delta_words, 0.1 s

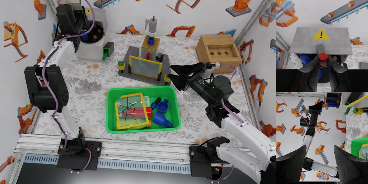R 148 566 401, -62 -1 79, -1 100 0, 59. L -262 564 723, 6 14 99, 100 0 -6, 16. Camera 850, 1 88 47, 100 -1 0

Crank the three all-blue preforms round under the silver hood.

R right 0 tipaway 0 open 1 L left 24 down 6 near 5 tipnear 2 ccw 2 close 14
